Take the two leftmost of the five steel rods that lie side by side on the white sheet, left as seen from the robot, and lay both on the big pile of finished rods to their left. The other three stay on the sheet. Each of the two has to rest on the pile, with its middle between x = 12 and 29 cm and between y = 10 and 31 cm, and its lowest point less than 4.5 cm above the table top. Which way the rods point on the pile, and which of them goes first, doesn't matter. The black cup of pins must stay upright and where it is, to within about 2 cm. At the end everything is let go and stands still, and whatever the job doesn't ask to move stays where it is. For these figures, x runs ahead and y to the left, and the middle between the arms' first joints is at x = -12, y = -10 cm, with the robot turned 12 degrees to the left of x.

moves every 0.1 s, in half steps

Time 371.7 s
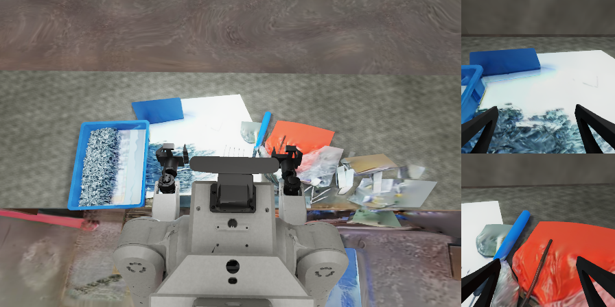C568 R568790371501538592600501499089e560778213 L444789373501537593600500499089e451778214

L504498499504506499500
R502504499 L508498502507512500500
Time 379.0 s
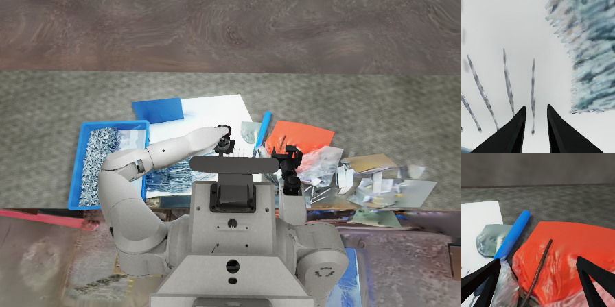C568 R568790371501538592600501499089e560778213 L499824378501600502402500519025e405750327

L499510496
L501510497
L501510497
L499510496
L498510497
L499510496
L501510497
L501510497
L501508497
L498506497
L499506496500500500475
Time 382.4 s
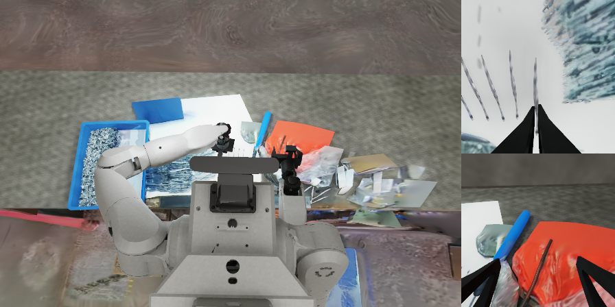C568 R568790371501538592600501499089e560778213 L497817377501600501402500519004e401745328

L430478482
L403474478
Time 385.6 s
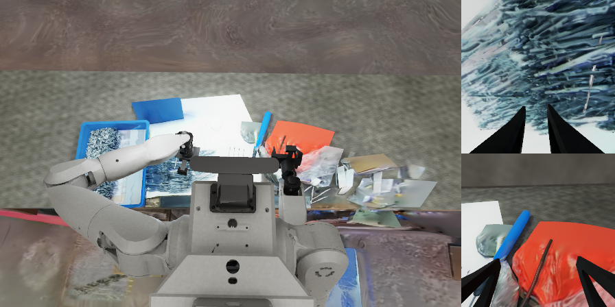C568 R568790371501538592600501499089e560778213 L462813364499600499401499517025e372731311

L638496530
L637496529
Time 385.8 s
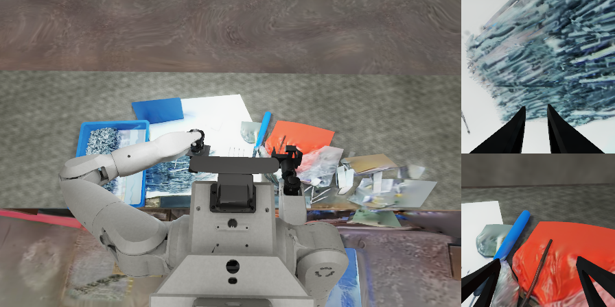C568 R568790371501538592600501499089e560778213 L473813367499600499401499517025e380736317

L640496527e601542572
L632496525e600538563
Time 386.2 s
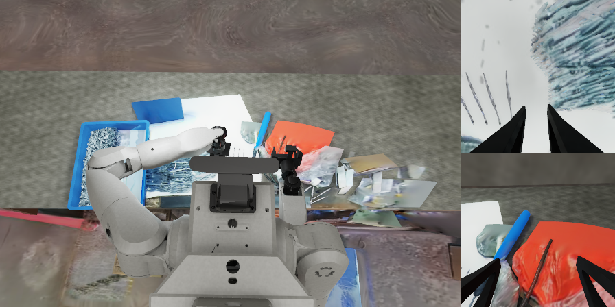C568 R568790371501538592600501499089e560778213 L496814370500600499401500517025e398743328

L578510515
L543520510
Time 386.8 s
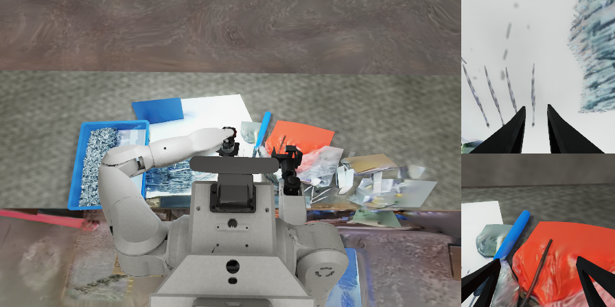C568 R568790371501538592600501499089e560778213 L503819372499600500401499517025e406747330

L501514502
L501512502
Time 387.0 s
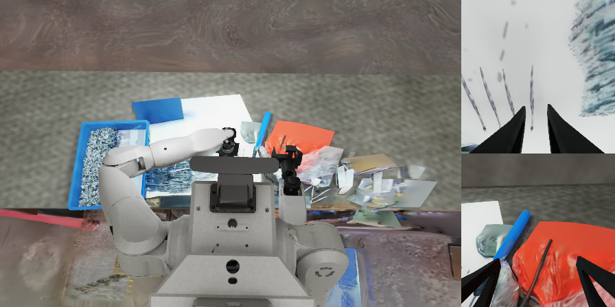C568 R568790371501538592600501499089e560778213 L503820372499600500401499517025e406747330

L503510501
L500506500
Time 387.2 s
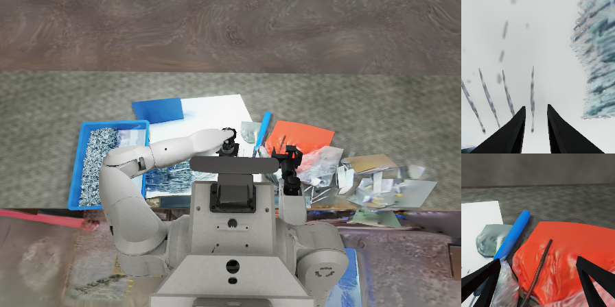C568 R568790371501538592600501499089e560778213 L503821372499600500401499517025e406747330

hold
hold
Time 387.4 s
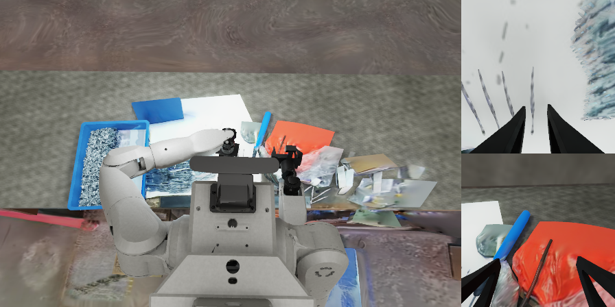C568 R568790371501538592600501499089e560778213 L503821372499600500401499517025e406747330

hold
L504504502
L507508500
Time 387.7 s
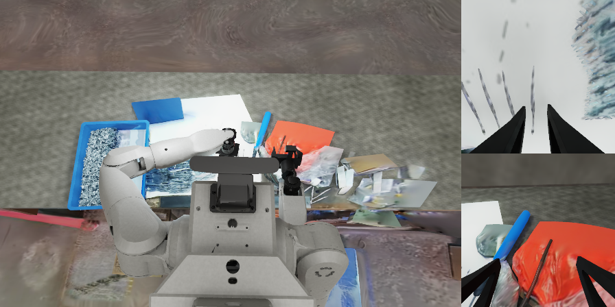C568 R568790371501538592600501499089e560778213 L504822373499600500401499517025e406748330

L506510498
L505510497
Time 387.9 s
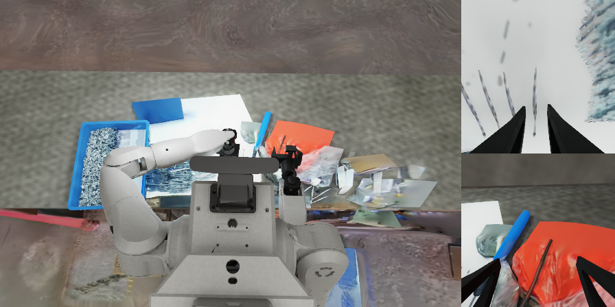C568 R568790371501538592600501499089e560778213 L504823372500600500401500517025e407748330

L502508499
L499506503
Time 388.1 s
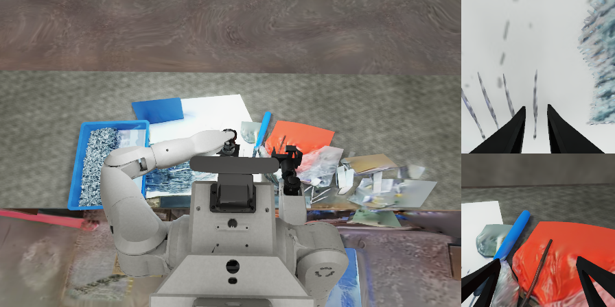C568 R568790371501538592600501499089e560778213 L504823372500600500401500517025e407748330

L501506502
L500506500
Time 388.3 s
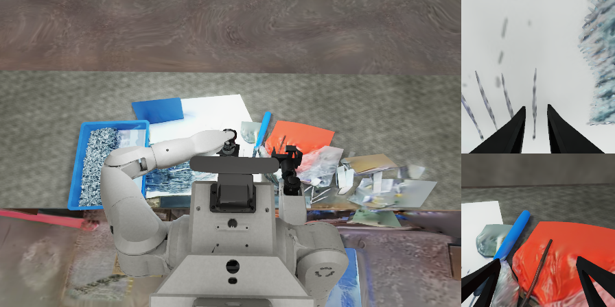C568 R568790371501538592600501499089e560778213 L504824373499600500401499517025e407748330

L502506499
L502506499
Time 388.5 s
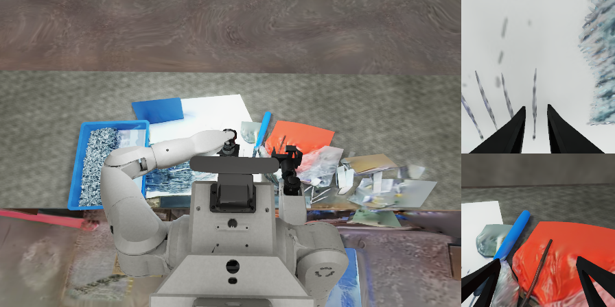C568 R568790371501538592600501499089e560778213 L504824373499600500401499517025e407748330

L502506499500500500474
L502506499500500500474
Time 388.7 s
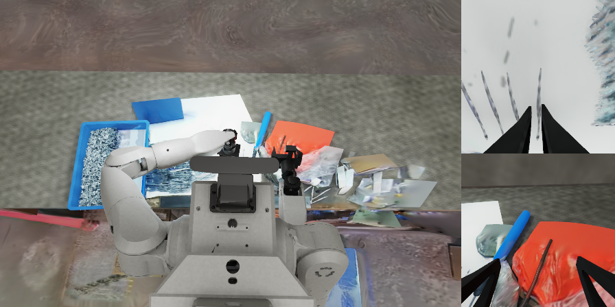C568 R568790371501538592600501499089e560778213 L506824372501600500401501517008e407748330

L494506499501500502488
L493506500
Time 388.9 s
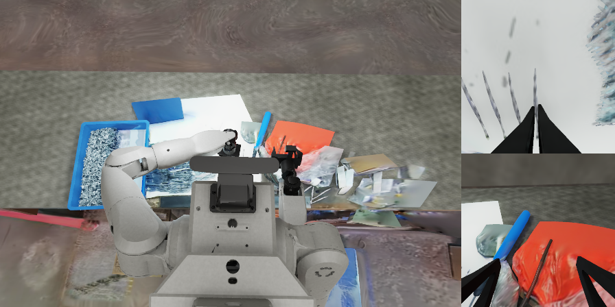C568 R568790371501538592600501499089e560778213 L506824372501600500401501517004e408749330

L494506499
L494504499
L496496498
L497488499
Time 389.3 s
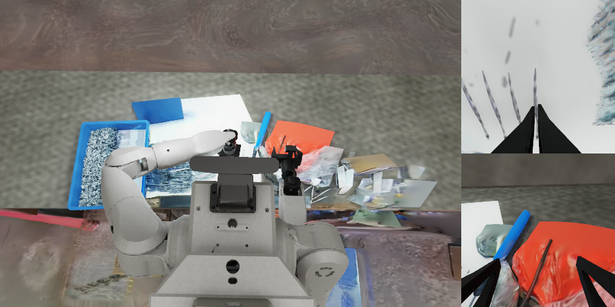C568 R568790371501538592600501499089e560778213 L506824372501600501401500517004e408749330

L496476498
L497464499
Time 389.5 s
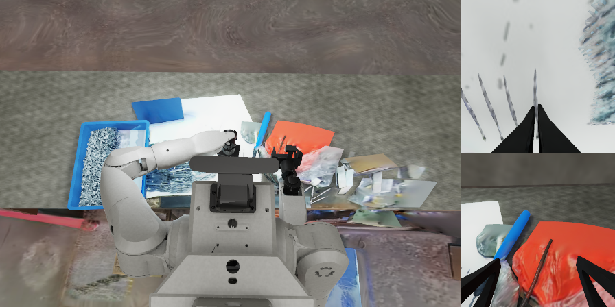C568 R568790371501538592600501499089e560778213 L504823371499600500402499517004e407748330

L502462503
L504464507
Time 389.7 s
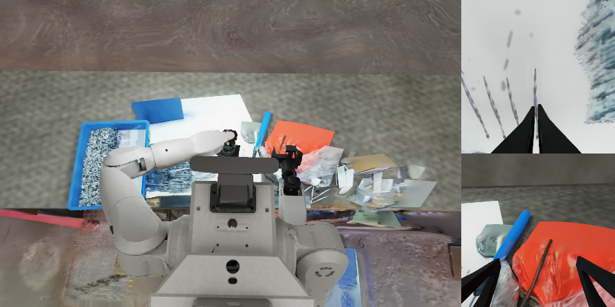C568 R568790371501538592600501499089e560778213 L504821371499600499402499518004e406748330

L504472509
L503482508
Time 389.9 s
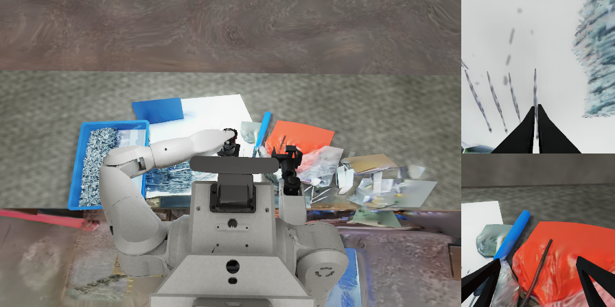C568 R568790371501538592600501499089e560778213 L504820371499600500402499518004e406747330

L504488507
L503488505
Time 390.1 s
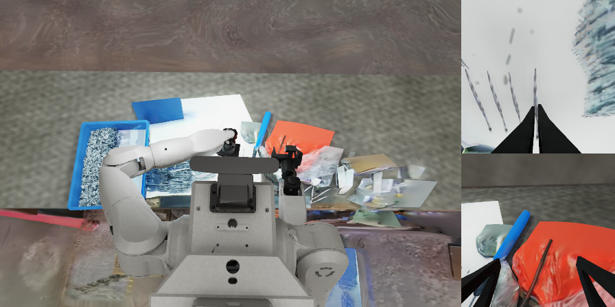C568 R568790371501538592600501499089e560778213 L504819371499600500402499517004e406747330

L503490505
L502492503
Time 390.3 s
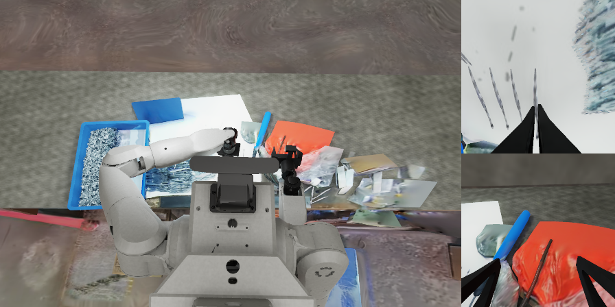C568 R568790371501538592600501499089e560778213 L505818372500600500402500517004e406747330

hold
hold
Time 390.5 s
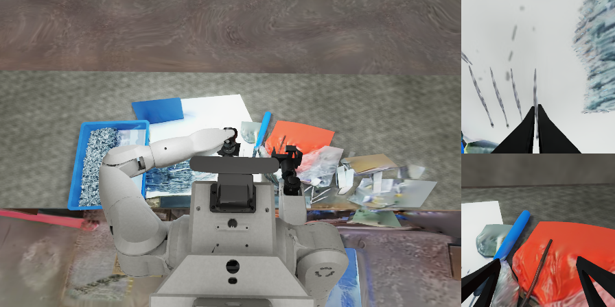C568 R568790371501538592600501499089e560778213 L505818372500600500402500517004e406747330

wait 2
L483494497
L467488493
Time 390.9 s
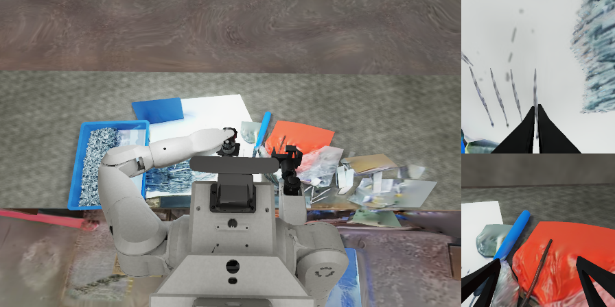C568 R568790371501538592600501499089e560778213 L504817371500600500402500517004e404746330

L430478489
L405474487
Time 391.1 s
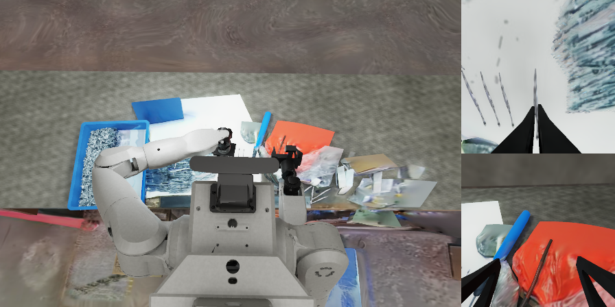C568 R568790371501538592600501499089e560778213 L497815370500600500401500517004e398744328

L377480481
L363488478
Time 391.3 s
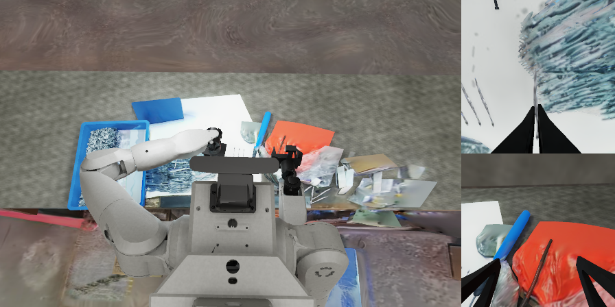C568 R568790371501538592600501499089e560778213 L486812368500600500401500517004e389740323

L354496472
L349498471e393448415
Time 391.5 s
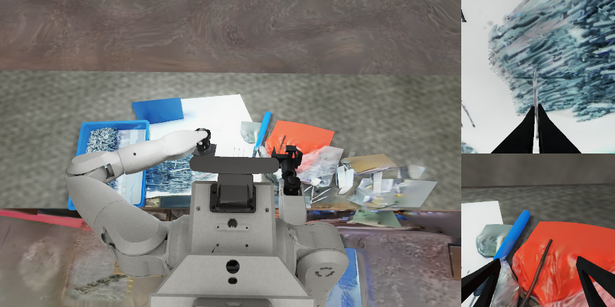C568 R568790371501538592600501499089e560778213 L475811367500600501401500517004e380735318

L354506468e402448414
L357508466e410446416
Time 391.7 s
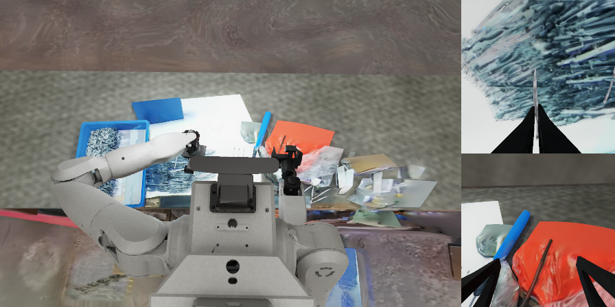C568 R568790371501538592600501499089e560778213 L463812365501600501401500517004e373731311

L379516470e432454430
L401522477e449462445
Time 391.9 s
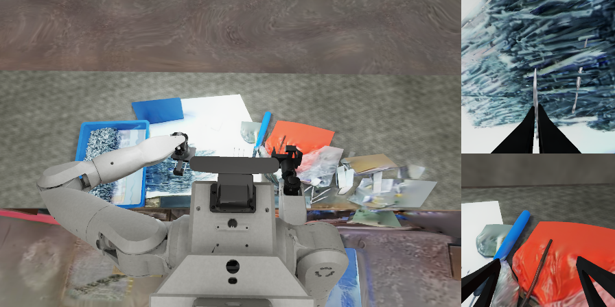C568 R568790371501538592600501499089e560778213 L452812363500600501401500516004e366727305

L446528483
L481532489
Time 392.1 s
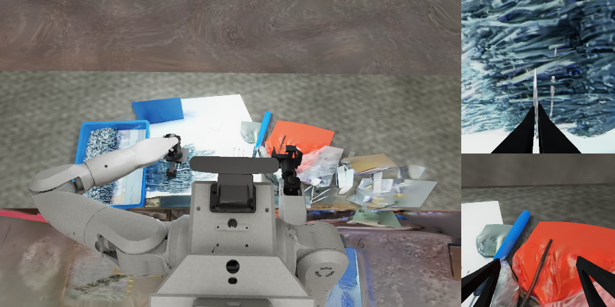C568 R568790371501538592600501499089e560778213 L446814362499600502401499516004e364725302

L506526491
L507518493
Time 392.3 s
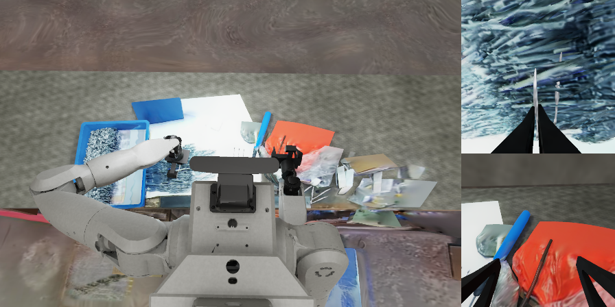C568 R568790371501538592600501499089e560778213 L447816362500600501401500516004e364726302

L502512496498500501514
L502508496498500501510
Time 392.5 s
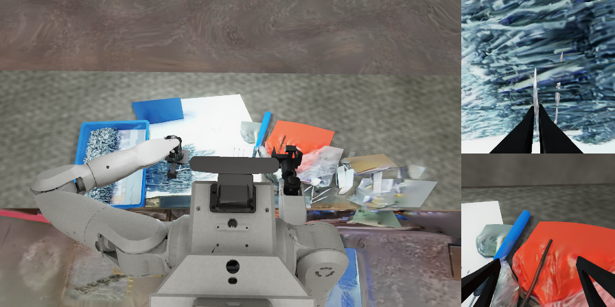C568 R568790371501538592600501499089e560778213 L447816362500600501401499516010e364726302

L504506495499502498507
L502506496
